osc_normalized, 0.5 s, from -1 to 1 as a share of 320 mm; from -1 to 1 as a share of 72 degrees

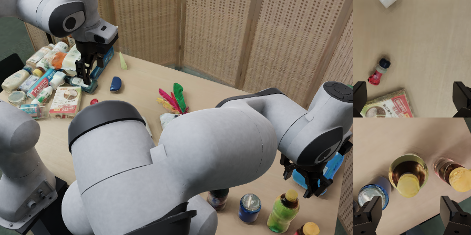R 255 -506 242, -2 -2 -100, -46 -89 2, 58. L 320 185 287, -2 3 -100, -99 -17 1, 85. Camera -305 -441 1023, 59 31 -75, 47 -89 0

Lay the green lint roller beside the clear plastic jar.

[0.000, 0.002, 0.054, 0.003, 0.000, 0.005, -0.36, -0.024, -0.395, -0.139, 0.038, 0.031, 0.348, -1.00]
